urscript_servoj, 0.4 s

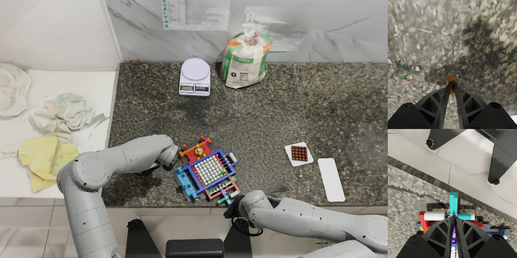R joints 22 -18 -53 -140 -67 -32 43, 286 -171 75, 29 15 -94, -49 87 -1, 2. L joints -13 -69 47 -86 -22 32 -54, 465 176 48, 14 29 -95, -90 43 1, 10. Camera 8 12 1236, 47 -2 -88, -2 -100 2
servoj([0.3916, -0.3151, -0.9188, -2.4355, -1.1666, -0.5654, 0.7493]) # right
rq_move(248) # right
servoj([-0.2349, -1.2119, 0.8224, -1.5048, -0.3909, 0.5639, -0.9452]) # left
rq_move(223) # left

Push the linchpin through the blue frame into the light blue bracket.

rq_move(246) # right
servoj([-0.3599, -0.9604, 0.6300, -1.6585, -0.4796, 0.4945, -1.0503]) # left
rq_move(255) # left
